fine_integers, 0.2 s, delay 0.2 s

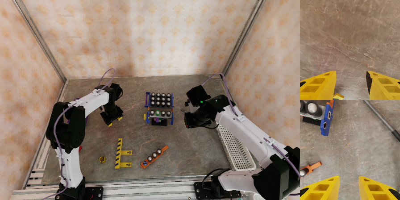R 257 -209 181, 30 4 -95, 15 -99 1, 24. L 354 181 59, 1 1 -100, 60 -80 0, 41. Camera -119 16 833, 62 -4 -78, -5 -100 2
25704,-20899,18078,-30798,-2286,-4788,2437,35354,18143,5853,-29792,-9946,-221,4108

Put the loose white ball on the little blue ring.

25699,-20901,18074,-30799,-2286,-4787,2419,39845,21482,6267,-27409,-15292,31,4172
